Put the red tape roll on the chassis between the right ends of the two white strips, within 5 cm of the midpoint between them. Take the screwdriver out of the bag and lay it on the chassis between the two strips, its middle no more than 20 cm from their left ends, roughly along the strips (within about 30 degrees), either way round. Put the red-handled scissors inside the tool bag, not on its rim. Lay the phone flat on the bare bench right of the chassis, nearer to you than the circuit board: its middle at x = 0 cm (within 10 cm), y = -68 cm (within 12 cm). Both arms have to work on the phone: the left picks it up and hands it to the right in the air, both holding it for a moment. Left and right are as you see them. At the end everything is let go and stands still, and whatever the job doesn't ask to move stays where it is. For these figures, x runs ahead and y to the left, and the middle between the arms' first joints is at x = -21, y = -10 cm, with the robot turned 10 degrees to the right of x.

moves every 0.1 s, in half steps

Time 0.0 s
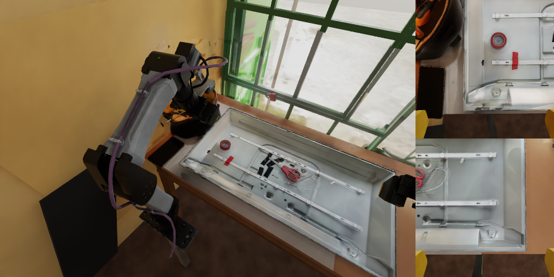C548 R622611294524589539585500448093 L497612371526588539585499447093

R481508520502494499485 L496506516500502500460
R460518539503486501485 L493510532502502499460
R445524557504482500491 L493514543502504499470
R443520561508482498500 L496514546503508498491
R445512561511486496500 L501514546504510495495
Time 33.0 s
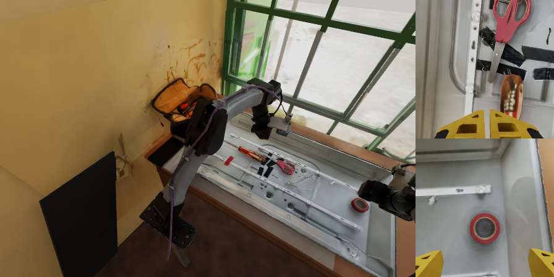C548 R643652318533582547583499444066 L566654383537592492459509409000

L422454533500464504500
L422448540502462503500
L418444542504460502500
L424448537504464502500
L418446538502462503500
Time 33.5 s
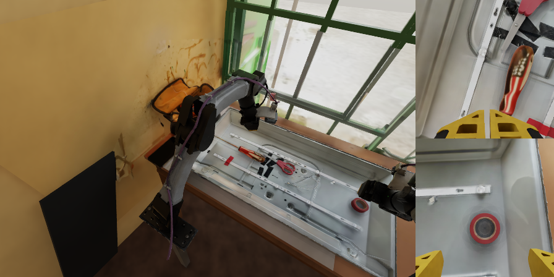C548 R643652318533582547583499444066 L554649392538593500480508402000

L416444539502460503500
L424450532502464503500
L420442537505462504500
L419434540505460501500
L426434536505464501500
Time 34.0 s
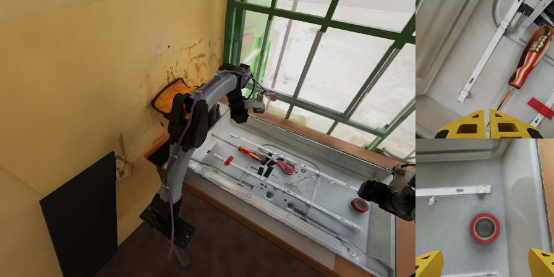C548 R643652318533582547583499444066 L542646400535593506503505400000

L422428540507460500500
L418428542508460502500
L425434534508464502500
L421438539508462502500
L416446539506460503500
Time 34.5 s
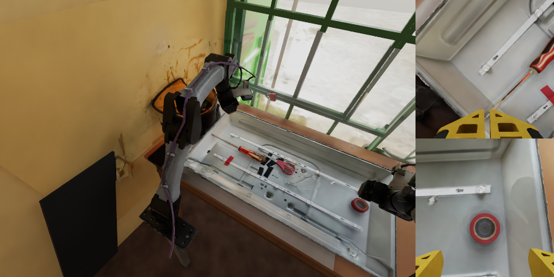C548 R643652318533582547583499444066 L530639409533593514525506403000

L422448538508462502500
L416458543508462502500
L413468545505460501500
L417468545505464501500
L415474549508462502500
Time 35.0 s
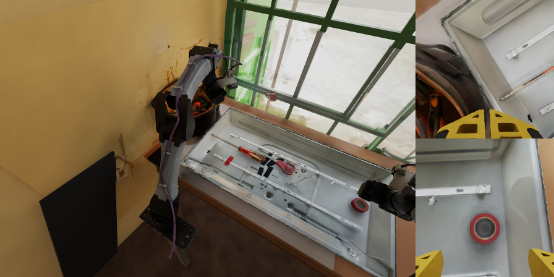C548 R643652318533582547583499444066 L516633417531592525546508412000

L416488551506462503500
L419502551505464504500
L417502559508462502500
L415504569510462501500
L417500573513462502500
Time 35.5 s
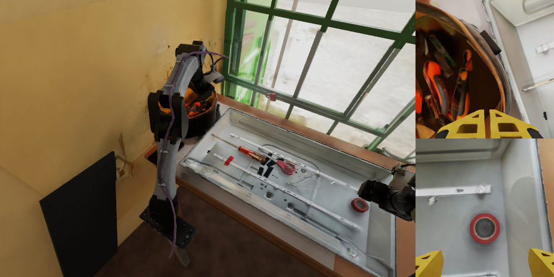C548 R643652318533582547583499444066 L501634425525592531564508424000

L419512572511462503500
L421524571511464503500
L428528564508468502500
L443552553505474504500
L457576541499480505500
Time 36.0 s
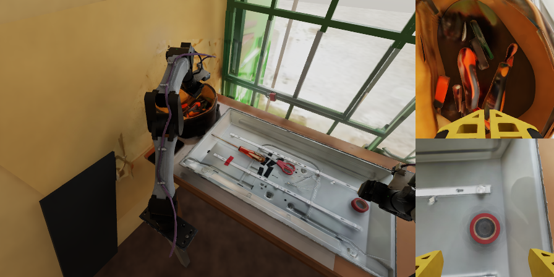C548 R643652318533582547583499444066 L490640434519591536577509437000

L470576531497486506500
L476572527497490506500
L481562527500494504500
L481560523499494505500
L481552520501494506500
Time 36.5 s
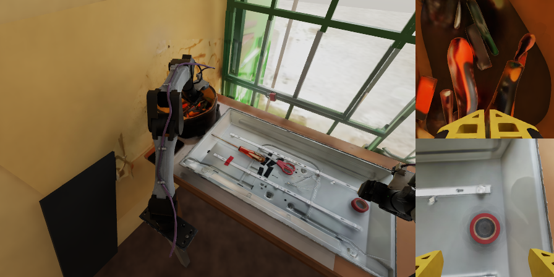C548 R643652318533582547583499444066 L489652435518593532578506438000

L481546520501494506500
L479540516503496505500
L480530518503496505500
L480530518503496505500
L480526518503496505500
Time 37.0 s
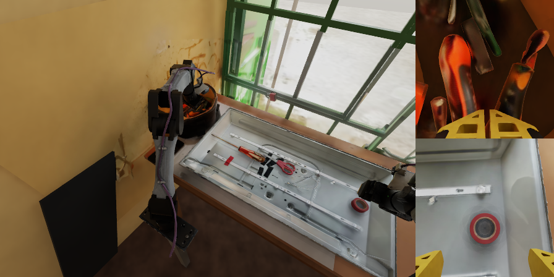C548 R643652318533582547583499444066 L489657435518593532579506439000

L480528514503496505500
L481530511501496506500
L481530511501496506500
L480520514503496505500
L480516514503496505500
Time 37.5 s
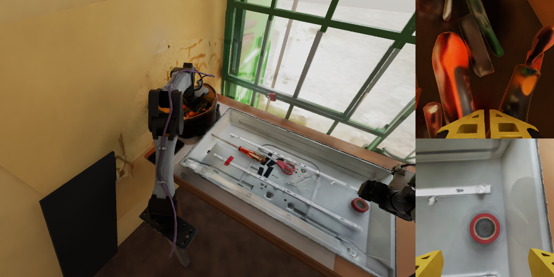C548 R643652318533582547583499444066 L489660435518593531579506439000

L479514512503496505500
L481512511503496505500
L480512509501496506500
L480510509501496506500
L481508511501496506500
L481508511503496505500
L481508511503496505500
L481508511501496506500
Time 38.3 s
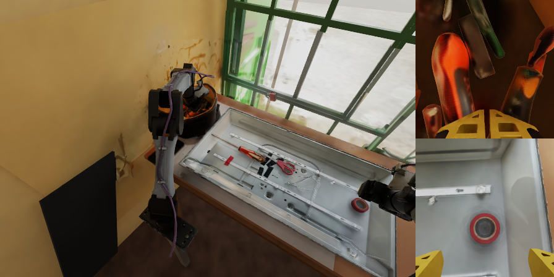C548 R643652318533582547583499444066 L489661436518593532579506439000

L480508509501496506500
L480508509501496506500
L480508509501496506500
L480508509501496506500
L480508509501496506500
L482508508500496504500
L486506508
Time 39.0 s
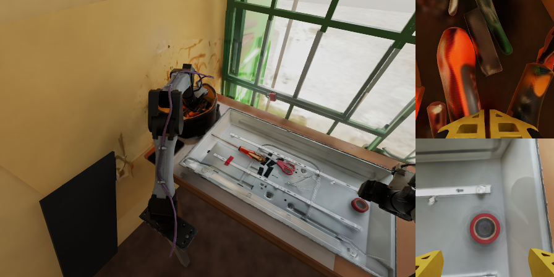C548 R643652318533582547583499444066 L487662436516593532579507440000

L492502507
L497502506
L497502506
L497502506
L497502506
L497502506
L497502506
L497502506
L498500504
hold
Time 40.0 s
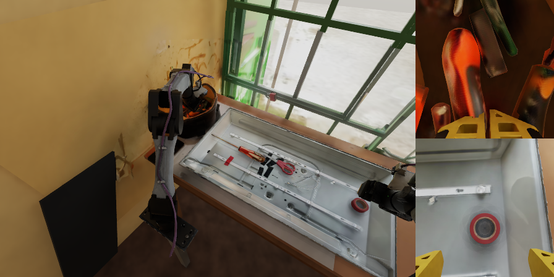C548 R643652318533582547583499444066 L487662437516593532580508440000

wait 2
L502472499
L502442496
L512398484503506498500
L521366467506512499500
L543370443502526499540
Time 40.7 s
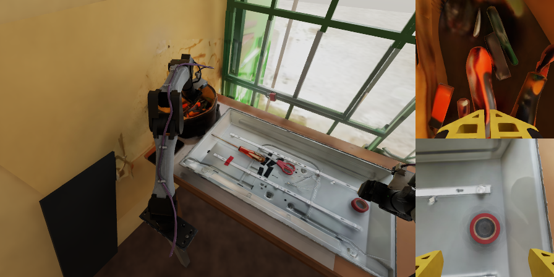C548 R643652318533582547583499444066 L487650440515592537579511440007

L564378422501538502540
L583414408497548502531
L596440399494556501507
L577444414496546498500
L569450415498546497500
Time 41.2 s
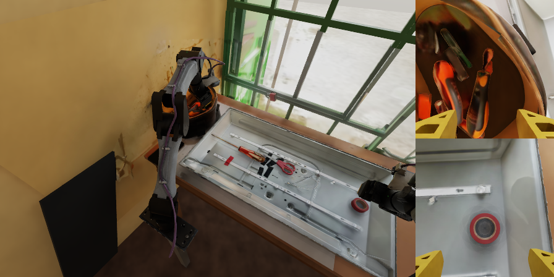C548 R643652318533582547583499444066 L499642431520593531563512423045

L570456414498548497500
L561460421498542497500
L573460419498546497500
L577460414498550497500
L563460420498542497500
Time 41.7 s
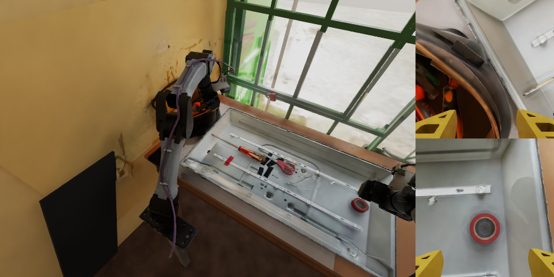C548 R643652318533582547583499444066 L511643422524594523543511410045

L567460416498546497500
L569460412498546497500
L561462417497542495500
L568466413497544495500
L568468410497546495500
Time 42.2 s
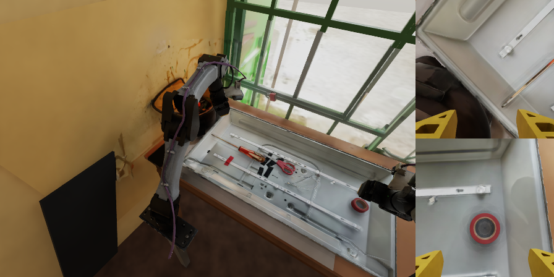C548 R643652318533582547583499444066 L522644415527595517524510403045

L563470413497542495500
L569472412499544494500
L571474411499544494500
L569472415500542493500
L572474417500544493500
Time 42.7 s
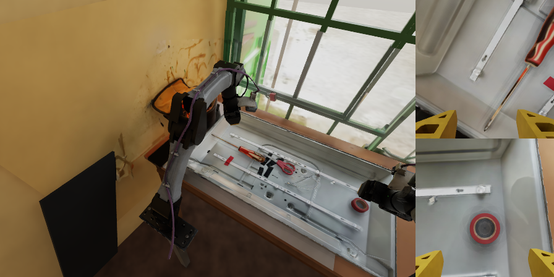C548 R643652318533582547583499444066 L536648403527596507498508400045

L573478419502544492500
L574482420501542490500
L577488421501542490500
L579490425501544490500
L578494427501544490500
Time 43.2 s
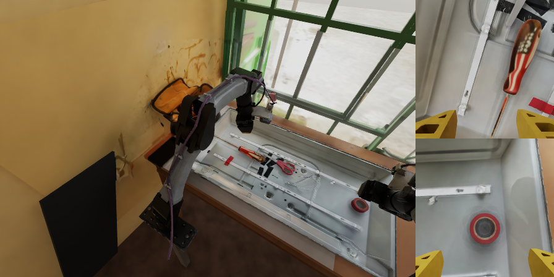C548 R643652318533582547583499444066 L550650393528596502475510404045

L580504426499544494500
L581512428497542495500
L581518433497542495500
L581516433497542495500
L581510435498542492500
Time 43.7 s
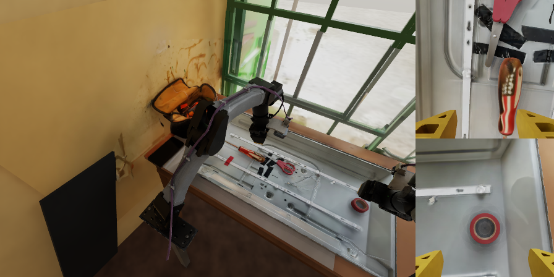C548 R643652318533582547583499444066 L565655382527596496453510412045

L581508435498542492500
L556502445496532493500
L546508451494526497500
L537512456492520498500
L536514459492518498500
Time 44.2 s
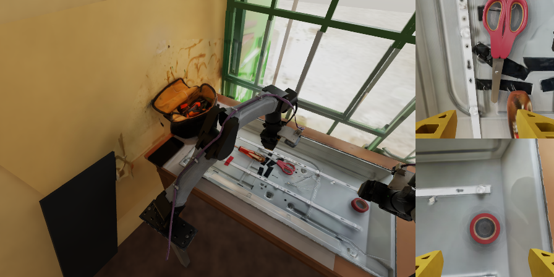C548 R643652318533582547583499444066 L576660378528596494441512420045

L530516453491518501500
L528510452491518501500
L524502458492516498500
L515496462492512498500
L509498463491510501500
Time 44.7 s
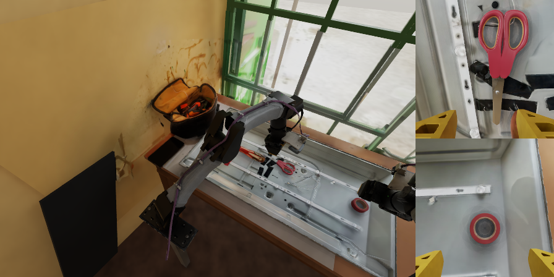C548 R643652318533582547583499444066 L580664375527596492437511423045

L508500466491510501500
L511504466491508501500
L510506465489508502500
L511502466491508501500
L507496468492508498500
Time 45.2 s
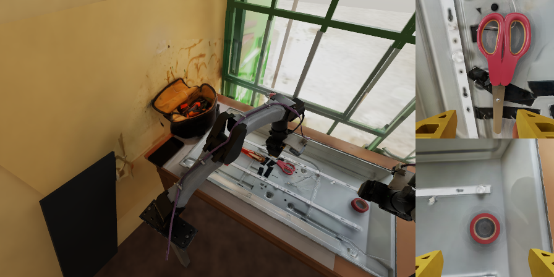C548 R643652318533582547583499444066 L582667374525596491436510424045

L504490467492506498500
L503488468492506498500
L500488468491506501500
L500488468491506501500
L503488468492506498500
L504488470492506498500
L504488470492506498500
L503488468492506498500
L503488468492506498500
L503488468492506498500
L501488469491506501500
L500488468491506501500
L503488468492506498500
L500490468490506499500
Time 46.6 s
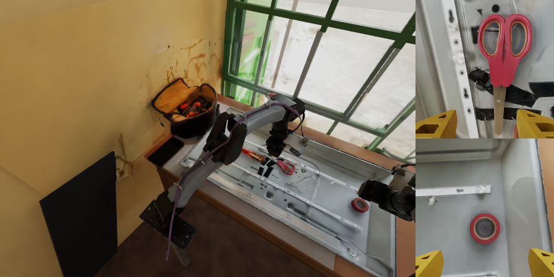C548 R643652318533582547583499444066 L582667374526596492436510424045

L500490468491506501500
L500490468491506501500
L500490468490506499500
L500490468490506499500
L501490469491506501500
L500490468491506501500
L500490468490506499500
L500490468491506501500
L500490468491506501500
L500490468491506501500
L500490468491506501500
L500490468491506501500
L499490470491506501500
L499490478493504500500
L497490488
L497490495
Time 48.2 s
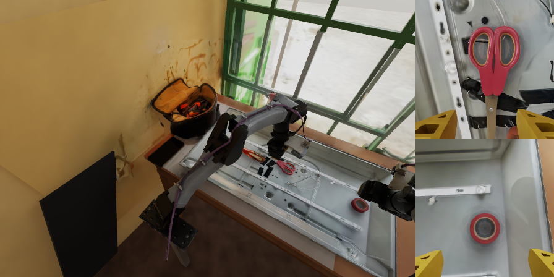C548 R643652318533582547583499444066 L583667371525596488435508425045

L495490496
L495490496
L497510495497502499500
L500528493497502502500
L503542494495502503500
L507546496
L509552495496504500500
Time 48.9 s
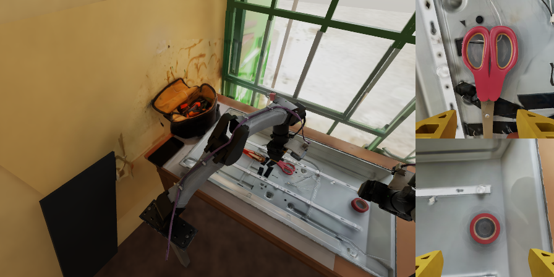C548 R643652318533582547583499444066 L582670370524596486434505425045

L507548496
L508540498
L506534499497504499500
L505532497
L505534497
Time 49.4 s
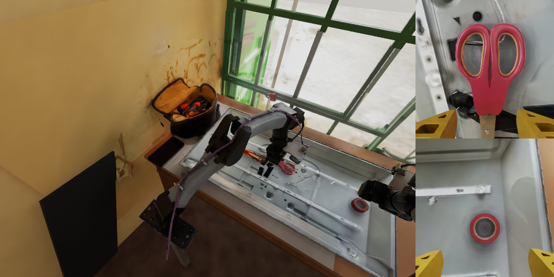C548 R643652318533582547583499444066 L583675370523596485434504425045

L505530497
L504530495498502501500
L504532495
L502528496
L501524497
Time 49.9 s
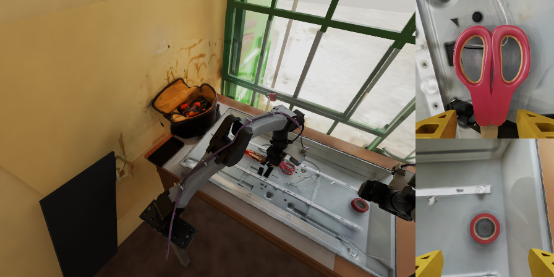C548 R643652318533582547583499444066 L584678369523596484434504425045

L499520498
L499518498
L499518498
L499518498
L498518497
L499514498
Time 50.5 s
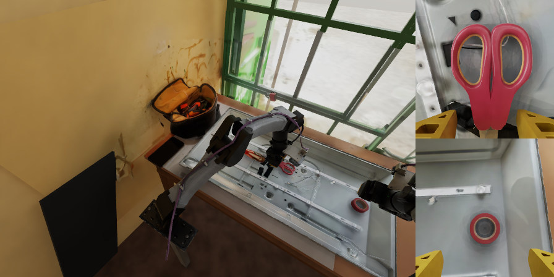C548 R643652318533582547583499444066 L584679369523596484434503425045

L501512497
L501510497
L501510497
L499510498
L499508498
L499508498
L499508498
L499508498
L499508498
L499508498
L499508498
L498508497498502501495
L496508498498502501495
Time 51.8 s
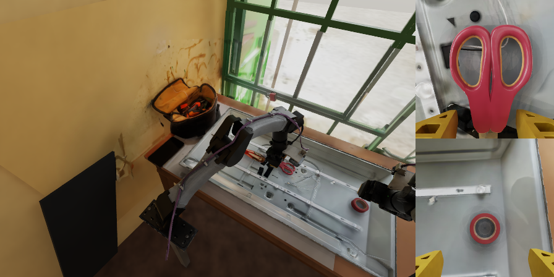C548 R643652318533582547583499444066 L584679369523596484434503425044

L497508499499502503491
L496508500499502503491
L497508502499500503491
L499508503501500502491
L498506504501500502491
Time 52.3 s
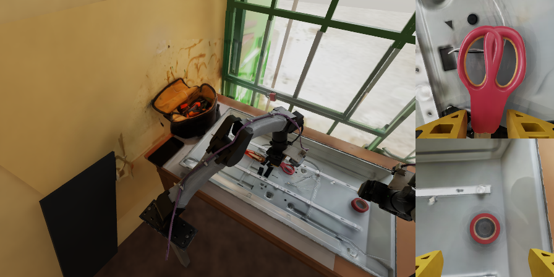C548 R643652318533582547583499444066 L584679368523596483433503426026

L498506504501500502491
L498508504501500502491
L499506505502500503491
L499506505504500502491
L499506505504500502492
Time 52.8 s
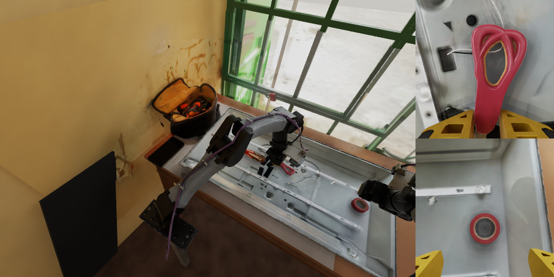C548 R643652318533582547583499444066 L584679368523596482433502426016

L499506505504500502495
L497506506504500502495
L499506505504500502506
L497506506
L497506506
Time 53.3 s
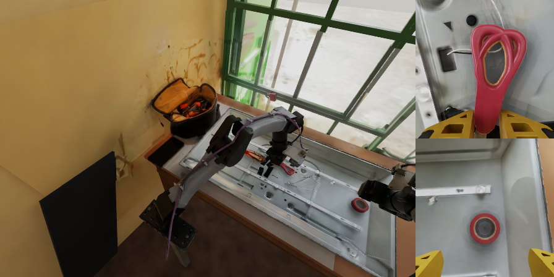C548 R643652318533582547583499444066 L584679368523596482433502426016

L497506506
L497506506
L497506506
L497506506
L499506505
L497506506
L497506506
L497506506
L497506506502500503528
L497506506502500503528
L496506505502500503517
L492508502
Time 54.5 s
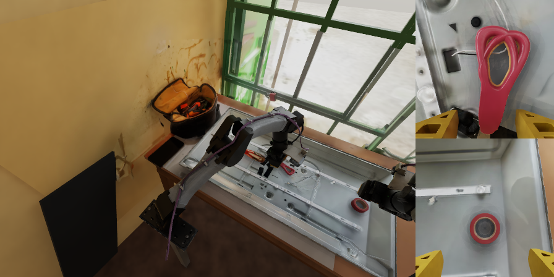C548 R643652318533582547583499444066 L585679369524595483433504426043

L492508502
L492508502
L492508502
L492508502
L492508502
L492508502
L492508502
L492508502
L492508502
L492508502
L489506509504502507495
L483504514505504509495
L475500526509508511491
L472498535512510514493
L473498529511508512500
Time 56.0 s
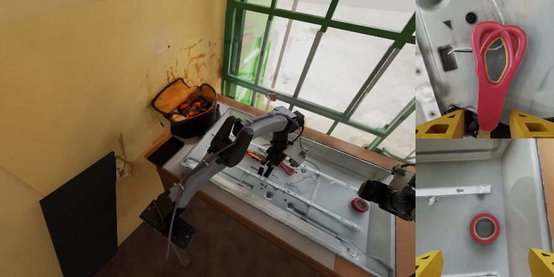C548 R643652318533582547583499444066 L584679369522596483429504429033

L471498530512506514492
L467498531511506515495
L467498535511506515500
L469498530510502513500
L468500528508502514500
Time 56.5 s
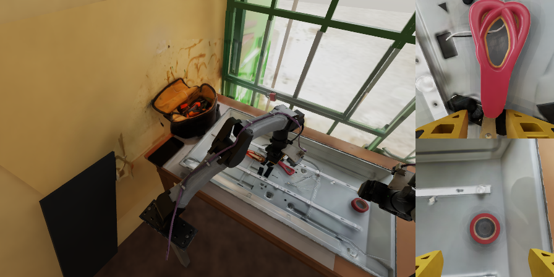C548 R643652318533582547583499444066 L583679372518598487426504433026

L465504527508502514500
L464504530509502516500
L468508525505500513500
L469510522505498513500
L472508519504498511500
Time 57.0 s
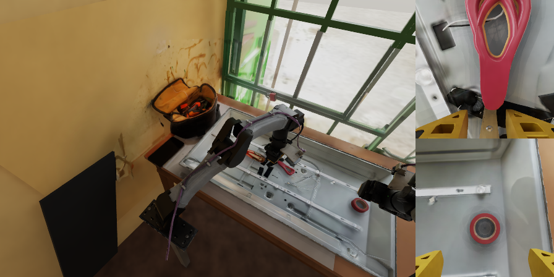C548 R643652318533582547583499444066 L582679373516598489424505435027

L473508518504498511500
L473508518504498511500
L473508518504496511500
L473508518504496511500
L473510518503496512500
L473508518504496511500
L473508518502496511500
L471504521503496510500
L468500525503496510500
L468496528502496511500
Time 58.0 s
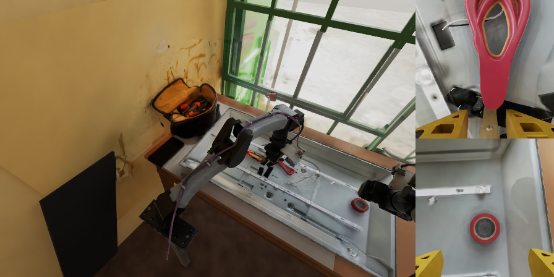C548 R643652318533582547583499444066 L582679373516598489424505435027

L464492530502496511500
L467492526503496510500
L471492517501498509500
L477492508501498509500
L479492507500498507500
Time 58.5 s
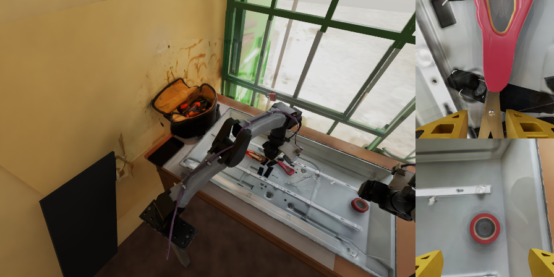C548 R643652318533582547583499444066 L580679376514599490424504435027

L481494506501498506500
L482498505501498506500
L484502504501498506500
L486506503501498506500
L488508503501498506500
L488510503501498506500
L486510503501496506500
L485508506501496506500
L485510506500496507500
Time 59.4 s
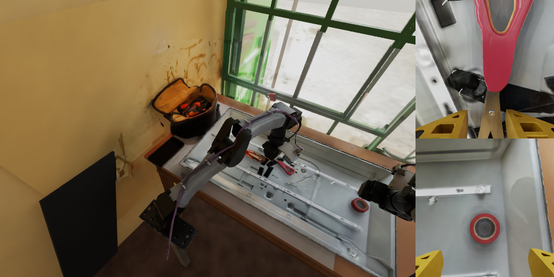C548 R643652318533582547583499444066 L580679376514599490424504435027

L485510506500496507500
L485508506500496507500
L485508506500496507500
L485508506500496507500
L486508503500496507500
L482506505500496507495
L476502507500496507495
L473498509501496506500
L473496509501498506500
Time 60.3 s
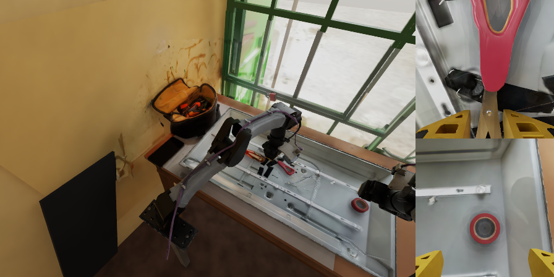C548 R643652318533582547583499444066 L579679376513599490424504435022

L473496509501498506500
L473496509500498507500
L473496509500496507500
L474496508500496507500
L476498507500496507500
L479500507500496507500
L481504506500496507500
L485506506500496507500
L487508505500496507500
L489508504500496507500
L489508504500496507500
